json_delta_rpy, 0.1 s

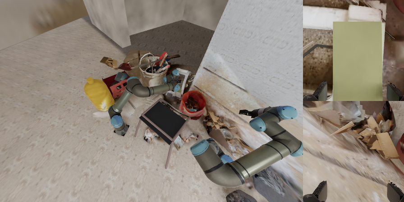R 367 -564 414, 47 1 -88, 1 100 1, 88. L 710 78 149, 17 -8 -98, -99 -6 -16, 87. Camera -297 17 1163, 56 22 -80, 36 -93 0

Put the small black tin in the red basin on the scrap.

{"left": {"position": {"x": -4.3, "y": 0.9, "z": 14.0}}}
